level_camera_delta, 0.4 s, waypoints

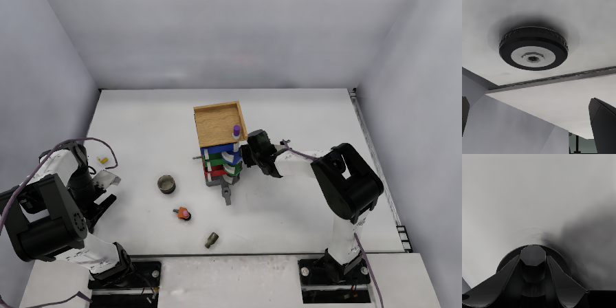R 54 818 524, -14 70 69, 15 71 -69, 16. L -448 788 253, -17 95 -25, 89 3 -46, 86. Camera 852, 1 85 53, 100 -1 0

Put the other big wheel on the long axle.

R499497502503502500484 L503505502502500497501
